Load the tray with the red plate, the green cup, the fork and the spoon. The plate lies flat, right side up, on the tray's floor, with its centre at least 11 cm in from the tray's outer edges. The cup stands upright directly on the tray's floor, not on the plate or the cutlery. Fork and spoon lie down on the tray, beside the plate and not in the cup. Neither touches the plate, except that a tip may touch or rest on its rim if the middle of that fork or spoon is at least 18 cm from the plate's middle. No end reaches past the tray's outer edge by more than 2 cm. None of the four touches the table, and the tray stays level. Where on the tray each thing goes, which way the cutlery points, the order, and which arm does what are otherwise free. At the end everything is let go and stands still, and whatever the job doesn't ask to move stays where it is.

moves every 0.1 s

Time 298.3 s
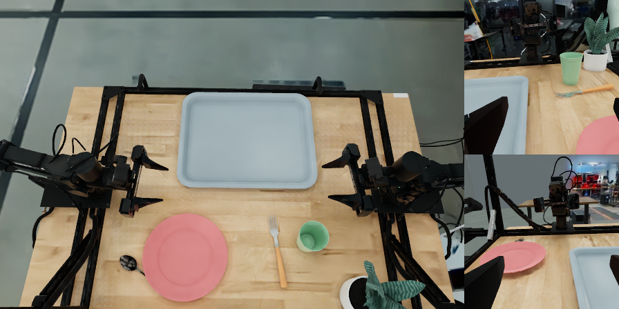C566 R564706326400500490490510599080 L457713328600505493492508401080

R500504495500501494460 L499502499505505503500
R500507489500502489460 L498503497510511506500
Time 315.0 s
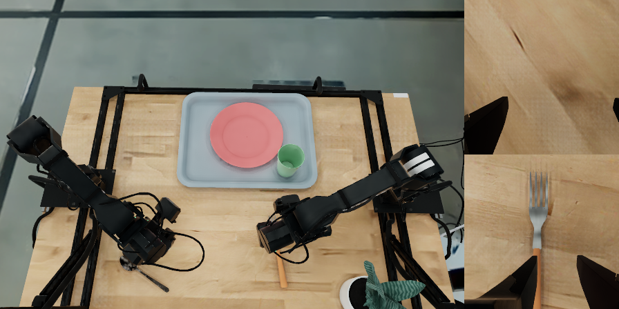C566 R538735299493600506599506514029 L455745302533594512440530426080

R493513485497502498500 L485505474491496506500
R493515484497502498500 L484505470490496506500
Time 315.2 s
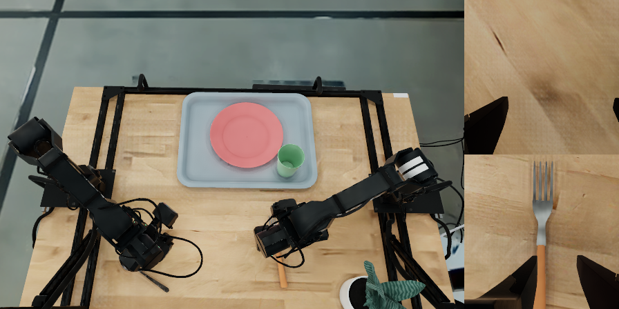C566 R537738296495600504599505513029 L452746296528596506441522423080

R495515485497502498500 L484506471492497505500
R495515485497502498500 L484506470493498504500
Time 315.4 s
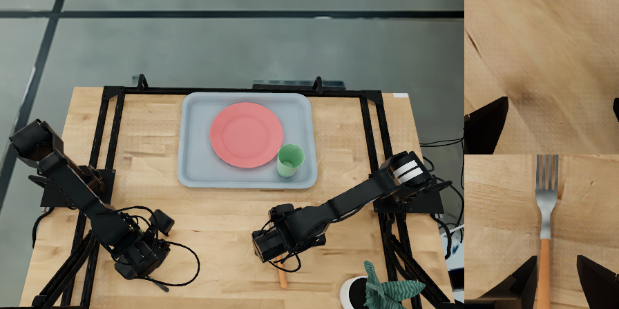C566 R536741293496600503599504512029 L449747291526597502441517421080

R496514486497502498500 L484506469493499504500
R497509491 L489505479496499503500
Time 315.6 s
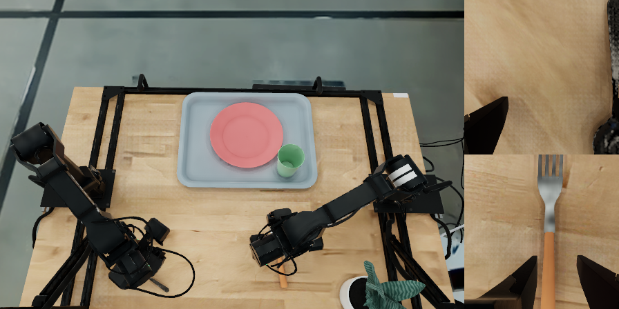C566 R535744290497600501599503510029 L446749285523597498442512420080

R498510494 L491505484497499503500
R499510496499501499500 L492505485496499502500
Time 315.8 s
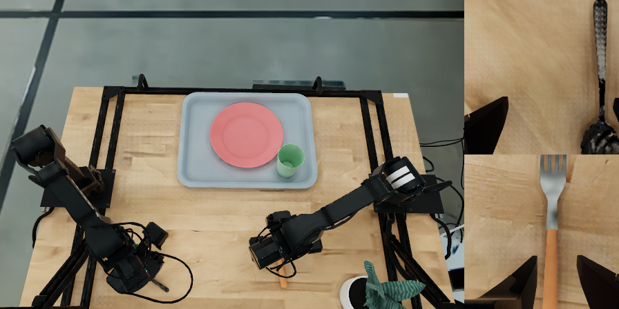C566 R535745289497600500599503510029 L444750282522598496442510419080

R499510497 L492506485496499502500
R500509497 L493505488497500502500
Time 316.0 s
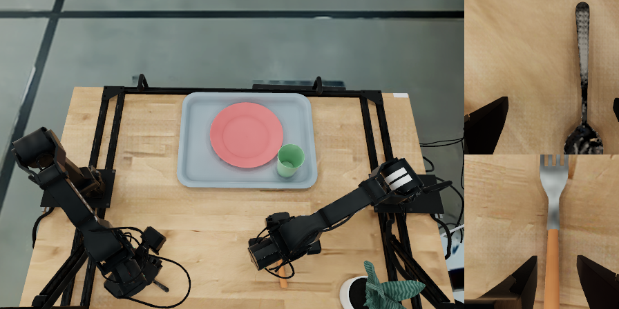C566 R535747289498600500600502510029 L443751279521598493442507419080

R500507497 L494503491
R500505498 L495503492498500501500
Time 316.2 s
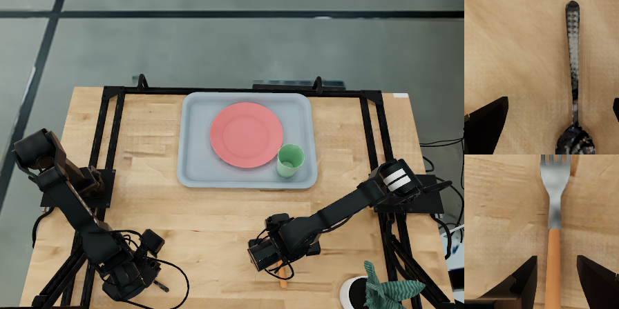C566 R535748288498600500600502510029 L442751277520598492442505419080

R500505499 L496503493
R500504499 L497502496
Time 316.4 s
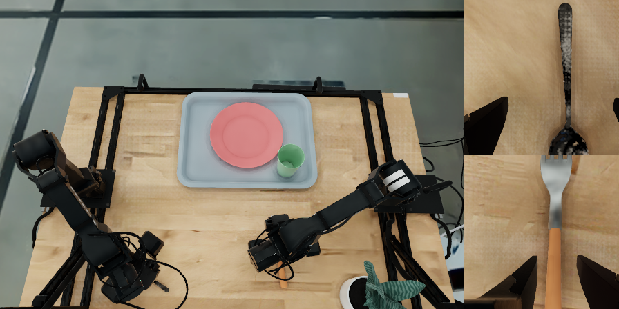C566 R535749288498600500599502510029 L441752276520598491442504419080

R501504499499501499500 L497502496499499501500
R500503499 L498502496
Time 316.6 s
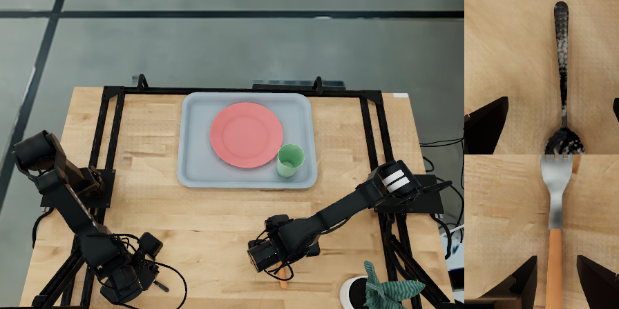C566 R534750288498600499600502509029 L441752275519598491442504418080

R500504499 L498502496499500501500
R500503500 L498501496
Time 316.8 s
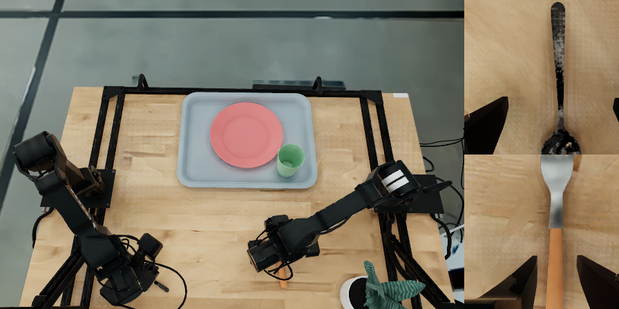C566 R534750288498600499600502509029 L440752275519598490442503419080

L498501498
hold
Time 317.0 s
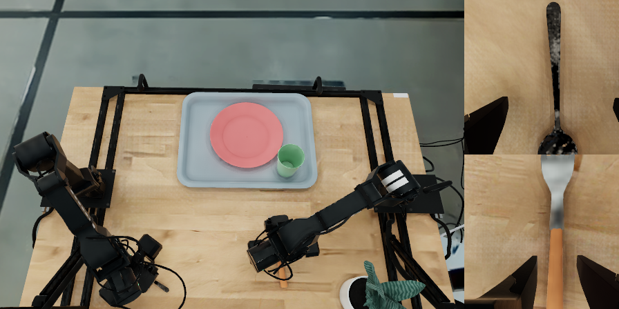C566 R534751288498600499600502509029 L440752274519598490442503419080

hold
hold
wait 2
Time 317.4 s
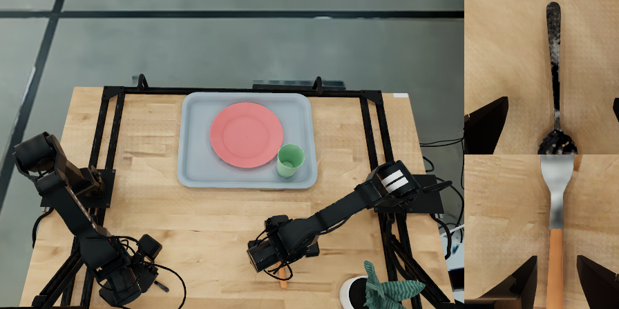C566 R534751288498600499600502509029 L440752274519598490442503419080

R500505499 L500505501499499501460
R501509499 L500509501500498501460
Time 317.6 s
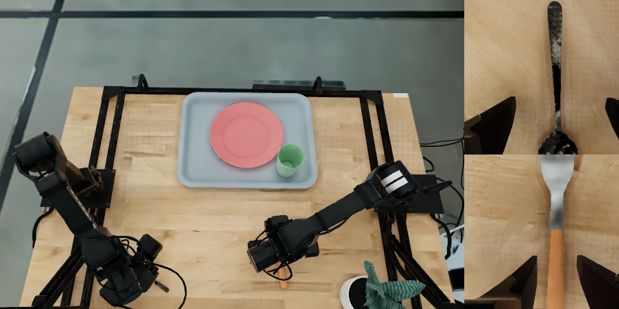C566 R534752288499600499600502509029 L440753274518598490443502418058

R501510499 L501510500500498500463
R501508499 L501507500500498500482
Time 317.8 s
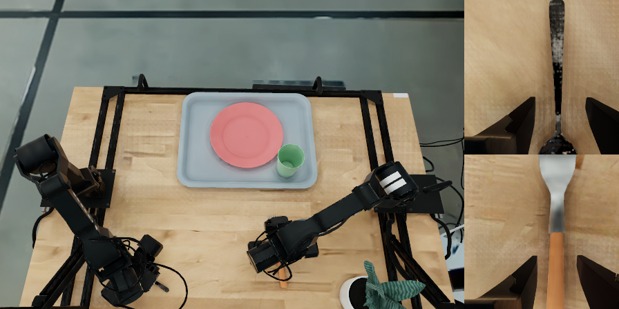C566 R535754288499600499600502509029 L440755274518598490444502417035

R500506499 L500506501500499500493
R500505499 L500505501
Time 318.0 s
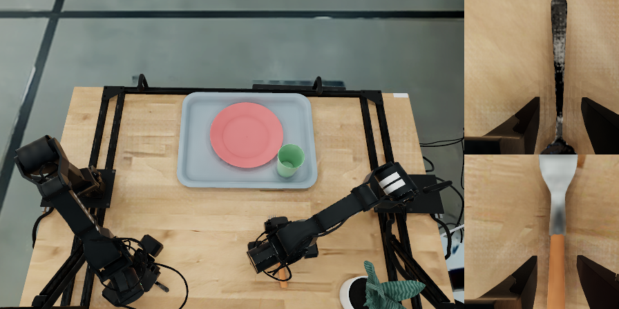C566 R535755287499600499600502509029 L440756274518598490444502417031

R500505500 L500505500500499500500
R500505499 L501505501
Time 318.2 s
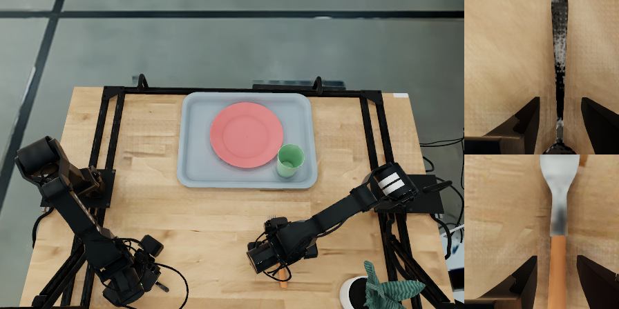C566 R534756287499600499600502509029 L440757274518598490445502417031

R500505499 L501505500
R501503499 L500503501
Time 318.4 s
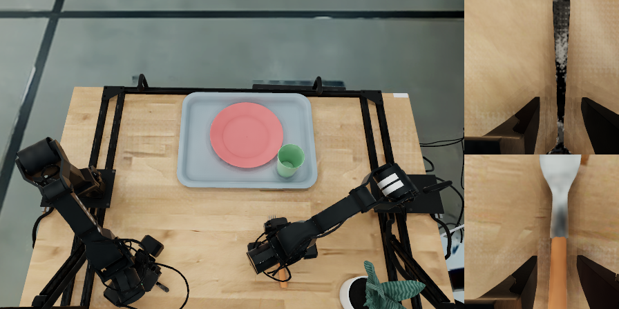C566 R535757287499600499600502509029 L440758274518598490445502416031

hold
hold
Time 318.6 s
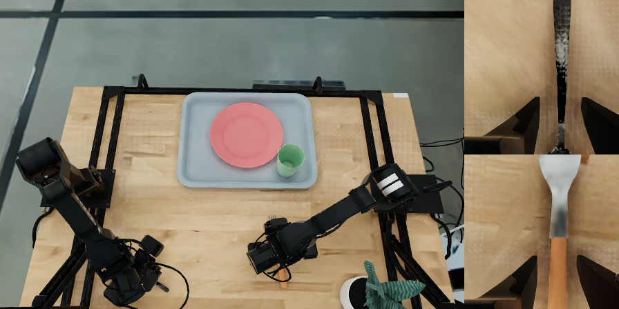C566 R535757287499600499600502509029 L440758274518598490445502416031

hold
hold
R500499500500500500470 L500501500500499500470
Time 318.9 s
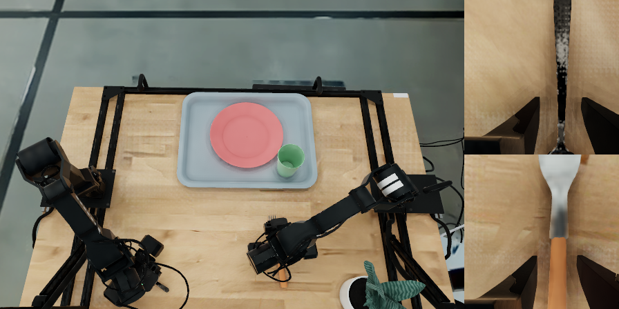C566 R535757287499600499600502509029 L440758274518598490445502416031

R500499500500500500470 L500500500500499500470
R500500500500500500483 L500500500500500500482
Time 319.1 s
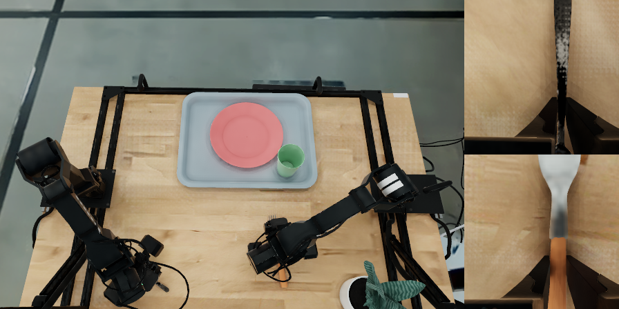C566 R535757287499600499600501509011 L440758274518598490446502416006

R499499500500500500489
R500500500500500500489
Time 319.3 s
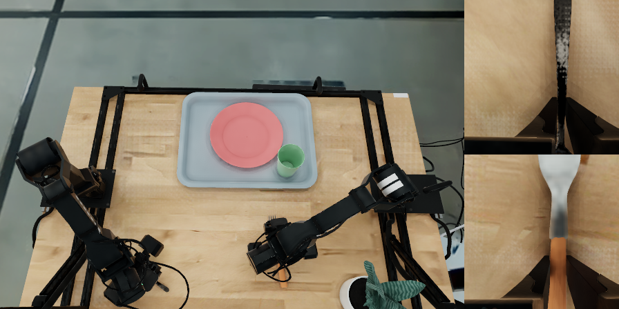C566 R535757287499600499600501509011 L440758274519598490446502416006

R500500500500500500489
R502492502 L500492502
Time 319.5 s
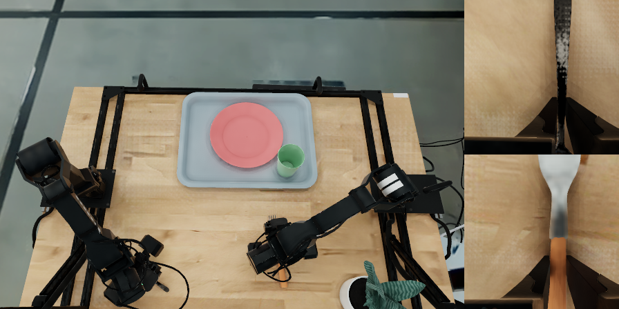C566 R535756287499600499600502509011 L440758274519598490446502416006

R500482502 L501482502
R502471510 L503471510
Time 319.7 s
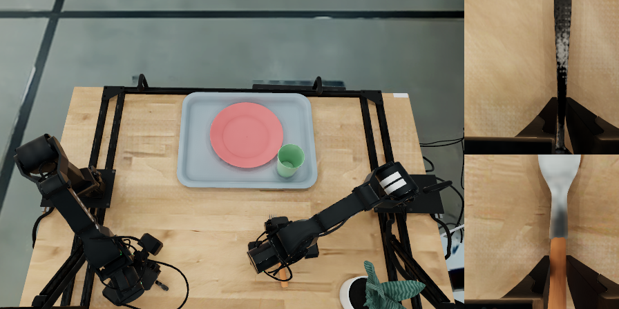C566 R535752288499600499600502508011 L441754275519598490446502416006

R504465518 L505465518
R503477514 L504477513
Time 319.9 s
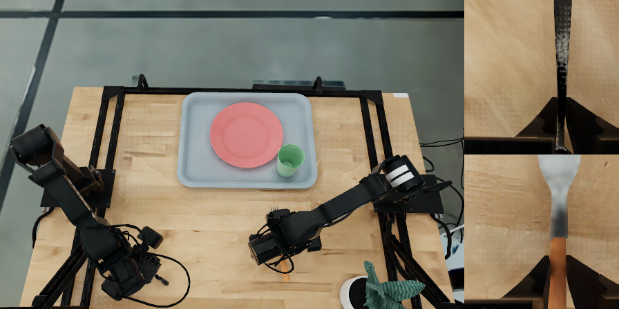C566 R535745292499600499600501508011 L442747279519598490446502416006

R502493504 L501493504
hold
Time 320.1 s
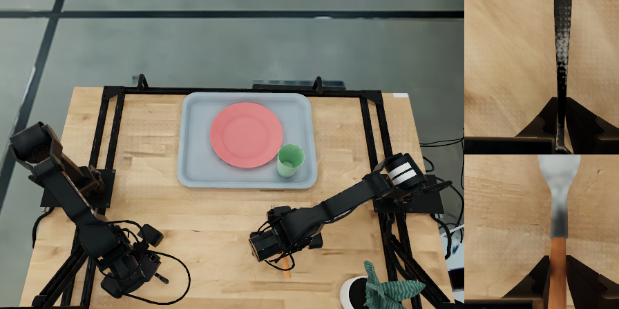C566 R536744292499600499600502509011 L442746279519598490445502416006

hold
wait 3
R511500510500504500490 L504500514501503500496
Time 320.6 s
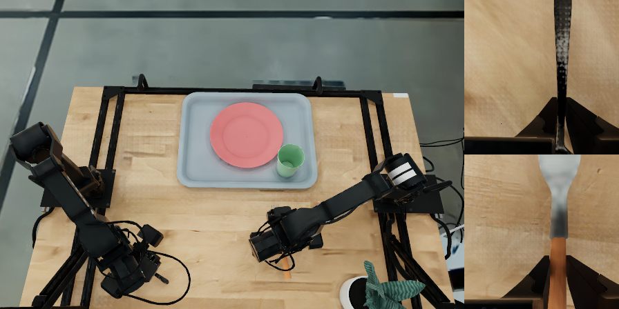C566 R536745293499600499600501508011 L442746280519598490446502416006

R522498520499508500490 L509499527501506500496
R520498519499507500490 L508499526501506500496
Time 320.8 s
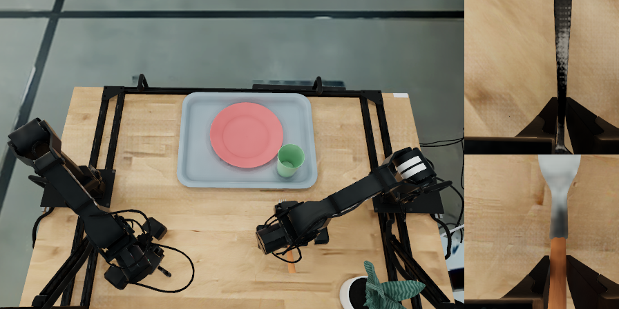C566 R541744297499600499600501502011 L444746285518598490442502419006

R519498520499506500490 L508500525501507500496
R522499524499507500490 L509500529501508500496
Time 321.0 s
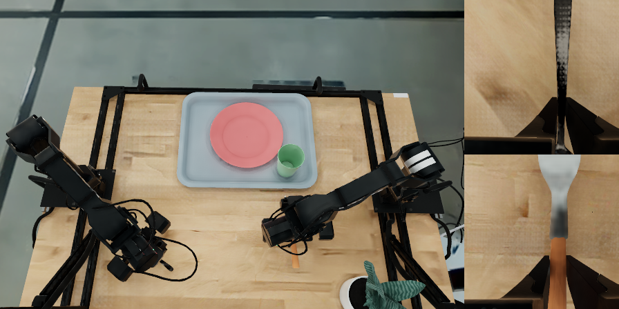C566 R545744301499600498600501499011 L446746290518598490439503421006

R526500528498507500490 L511501534501509500496
R516499518499504500490 L506500522501506499496
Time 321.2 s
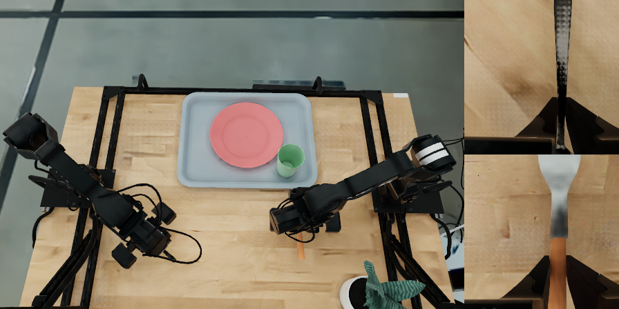C566 R549744306499600497600501493011 L448746296517598489434503425006

R514498519499503500490 L507500521500506499496
R516497525499504500490 L509499527500508500496
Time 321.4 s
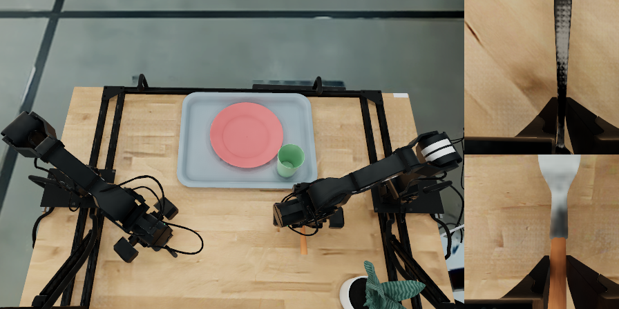C566 R552743310498600496600501491011 L450746301517598489432504427006

R520499532499505500490 L512500534501510500496
R512498520 L507499521501507499496
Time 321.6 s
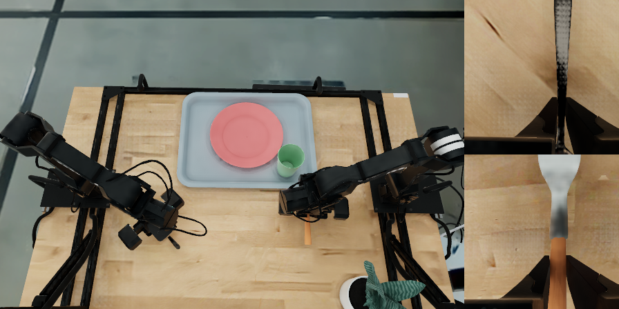C566 R556743316498600496599501488011 L452746307516598488426504433006

R511498521 L507499521500507499496
R512497527500501500490 L509499527500508500496
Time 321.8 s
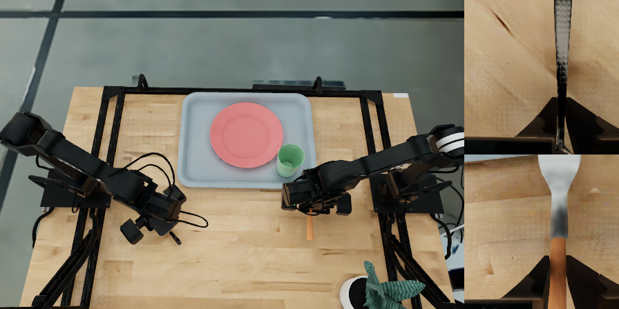C566 R558742320498600495599502487011 L453746311516598487424504435006

R515497534 L511499534501510500496
R511498522 L507499522501507500496
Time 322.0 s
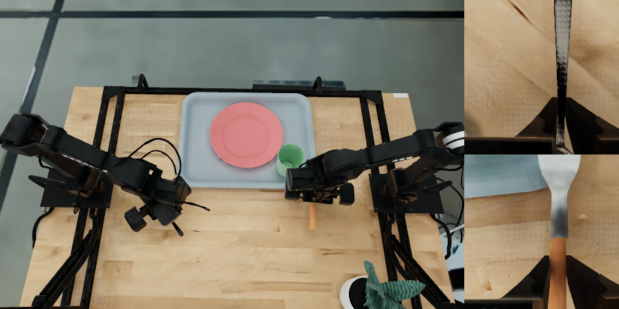C566 R560741326498600495599501486011 L455745317515598487420505441006

R508498523 L508498521500507500496
R508497529 L510497527500508499496
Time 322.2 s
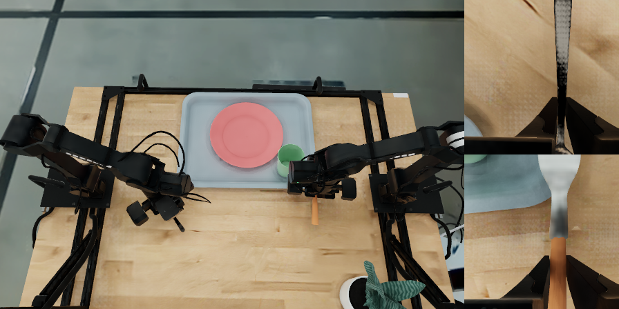C566 R562741331498600495599501486011 L457745321515598486418504443006

R510496537 L512497533500511499496
R507498524 L507498521500508500496
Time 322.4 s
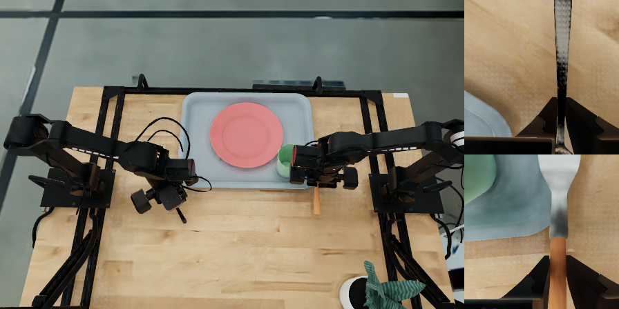C566 R564740338498600495599501487011 L459745327514598485413505450006

R505498524 L507497522500507500496
R504498530501498500490 L509497527499509500496
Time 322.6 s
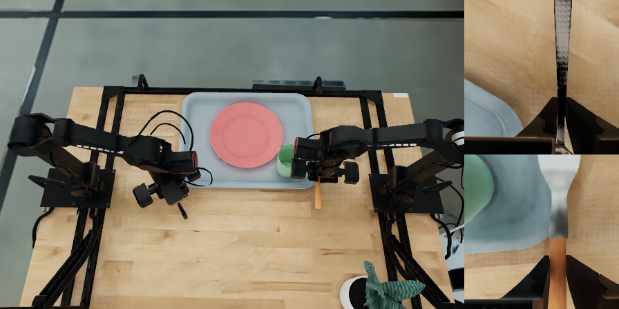C566 R565740342498600495599501486011 L460744331513598484412504453006

R505497538 L512496533499511500496
R503498524 L508497521500508500496
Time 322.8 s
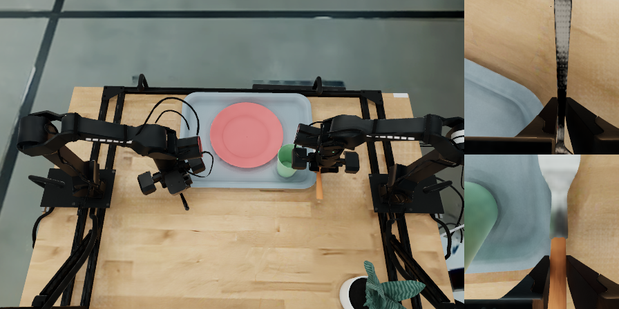C566 R566740349498600495599501488011 L463743337512598482408504461006

R501498525501498501490 L507497521500507500496
R500499531501497500490 L509497527499509500496
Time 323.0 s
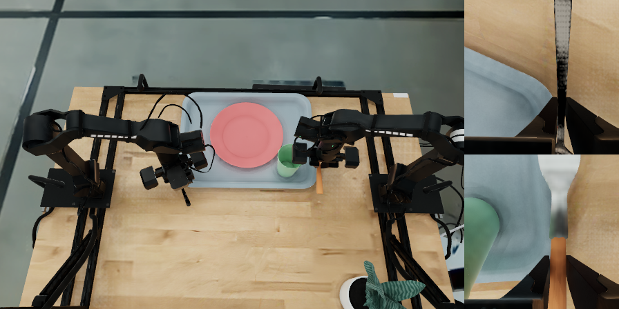C566 R566739354498600495599501489011 L464743341511598481407504464006

R500499538501496500490 L511496534499512500496
R499499525 L507497521500508500496
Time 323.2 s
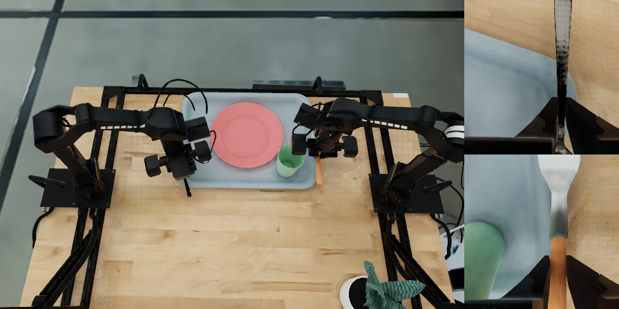C566 R566739360498600496600501492011 L466742347509597480404503472006

R497501525501497500490 L506501521500508501496
R494504530501496500490 L508503527499510501496
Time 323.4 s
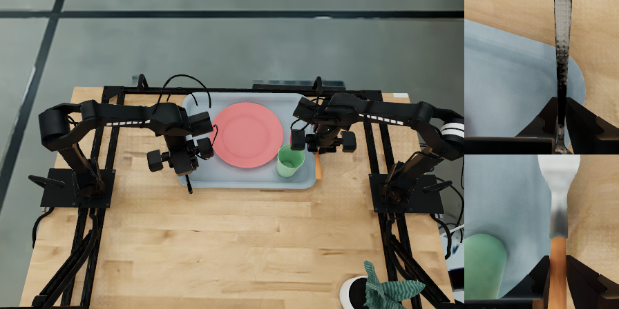C566 R565740365499600496600501493011 L468743351508597479403503476006

R493504537502496500490 L510504535499512500496
R495502524 L506503522500508500496
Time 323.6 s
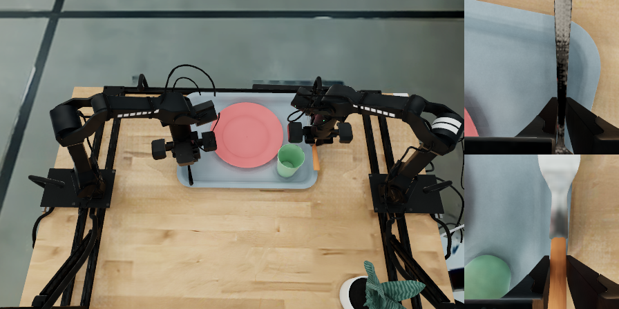C566 R564741372498600497600501496011 L469744358506597478401502485006

R492506523501498500490 L505508520500506500496
R488511527 L506513524500508500496
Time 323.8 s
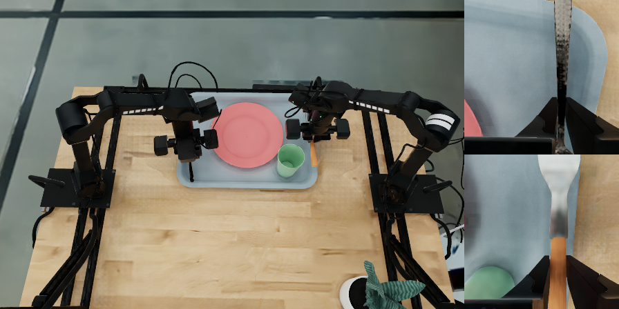C566 R563742374499600497600501497011 L470745360505597477401502486006

R486513530501498500490 L506515528501509500496
R490508520 L504510519501506500496
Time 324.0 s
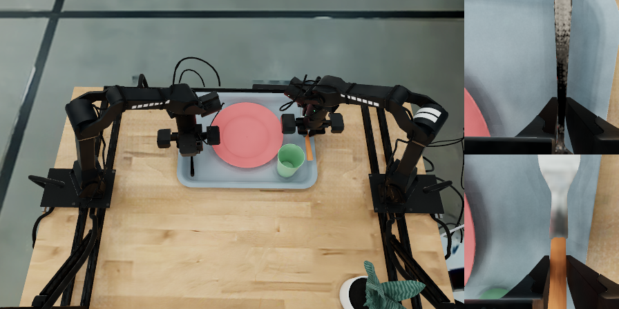C566 R560745381499600497600501498011 L471748366503597477400502494006

R491510513 L503510515501504500496
R490513509501500501490 L504510513500504499496
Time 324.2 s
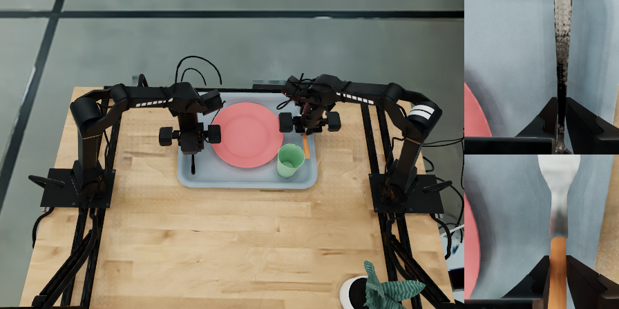C566 R558747383499600498600501499011 L471750369503597477400502496006

R490513509 L503510512500504499496
R491510507501501500490 L502508510
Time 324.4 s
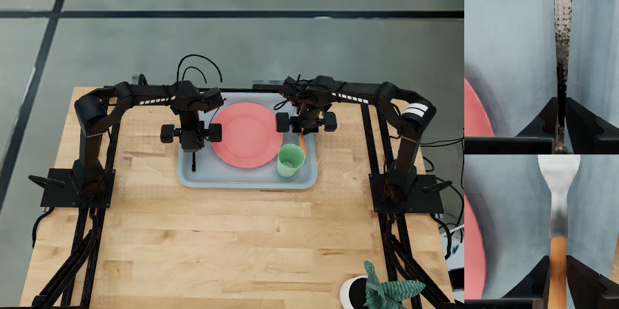C566 R556750385498600498600502499011 L472752371503597477400503499006

R493508506 L502507508501502500496
R495507504501501500490 L501506507
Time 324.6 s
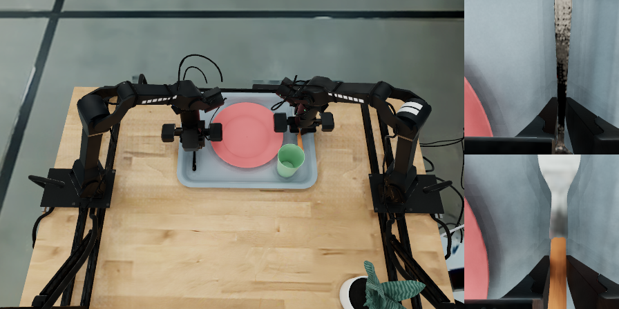C566 R555751386499600499600501498011 L472754372502597478400502500006

R497506502501502501490 L501505505
R498505501 L501504504500501500496
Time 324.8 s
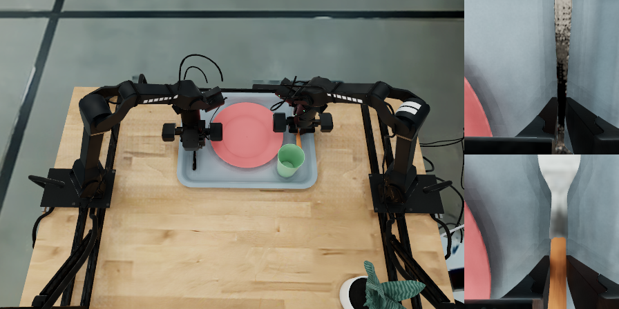C566 R555752386498600499600502497011 L472755373502598478400502500006

R498505501 L501503503
R498505501500501500490 L501503503500502499496
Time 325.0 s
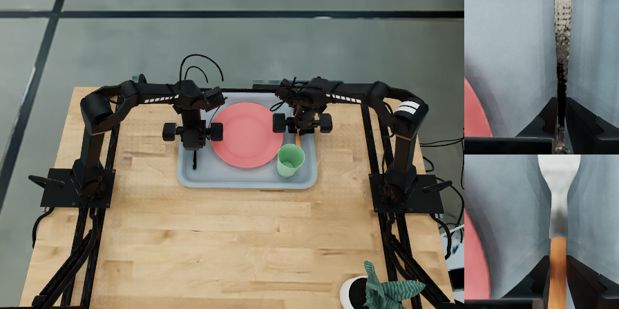C566 R554753386498600499600502496011 L473755374502598478400502501006

R497504500 L501504503
R498504501 L501503503
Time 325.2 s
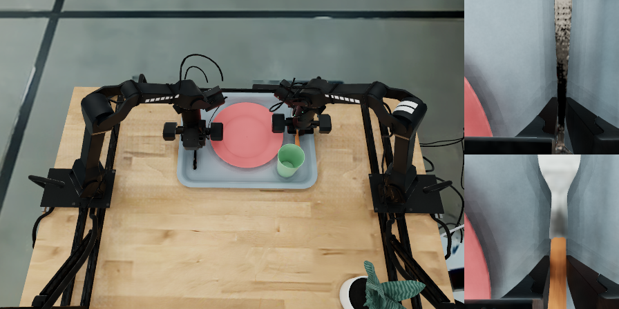C566 R554754386498600499600502496011 L473756375503598478400503502006

R499503500 L500502501
hold
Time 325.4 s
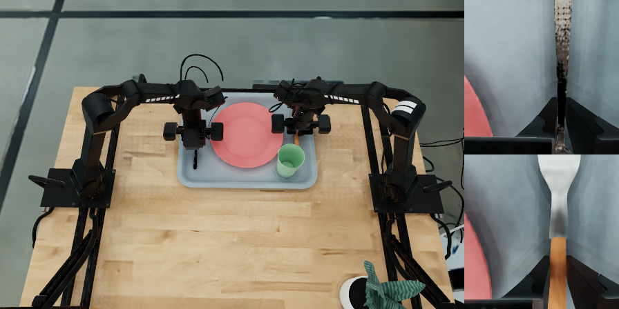C566 R554755386498600499600502496011 L473756375503598478400503502006

hold
hold
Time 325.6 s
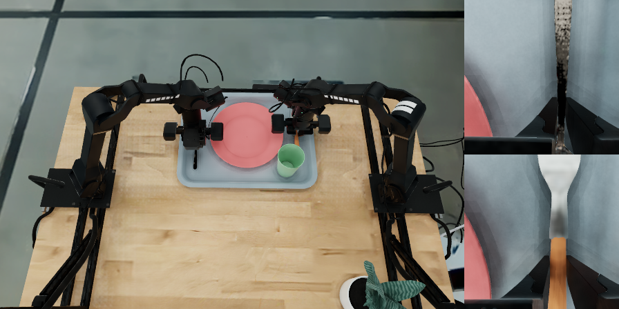C566 R554755386498600499600502496011 L473756375503598478400503502006

R500500501500501500519 L500499500501500500526
R500499501500501500519 L500499501501500500526
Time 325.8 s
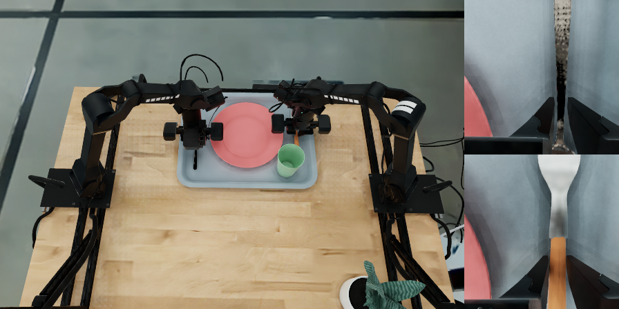C566 R554755386498600499600502495020 L473756375503598478400503502018

R500493500500500500516 L500494500500500500520
R500487500 L499488500
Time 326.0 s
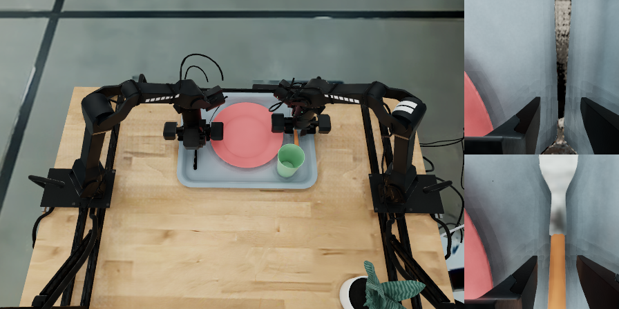C566 R554753386498600499600502495029 L473755375503598478400503502030

R506481496 L494482497
R510478491 L488478494
